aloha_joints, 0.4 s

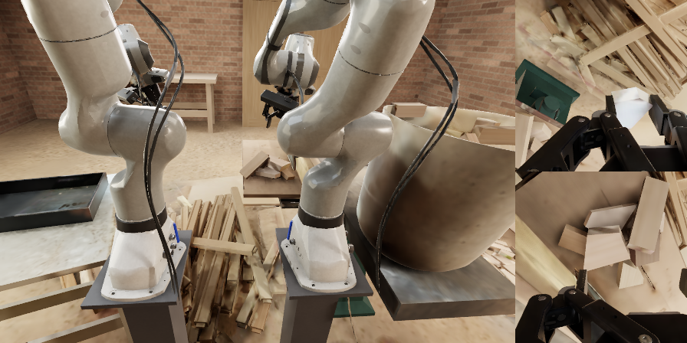R joints 0 -30 9 -164 16 149 30, 396 -167 278, 25 10 -96, 52 82 22, 87. L joints -11 -18 22 -150 -11 141 69, 445 269 281, 17 -21 -96, 76 65 -1, 37. Camera -534 -7 599, 88 -8 -46, -7 -100 4
[-0.200, -0.307, 0.392, -2.625, -0.193, 2.461, 1.211, 0.43, -0.003, -0.515, 0.153, -2.871, 0.281, 2.604, 0.521, 1.00]

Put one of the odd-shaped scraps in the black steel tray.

[-0.182, -0.240, 0.501, -2.633, -0.237, 2.506, 1.387, 0.00, 0.073, -0.291, 0.165, -2.835, 0.452, 2.781, 0.601, 1.00]
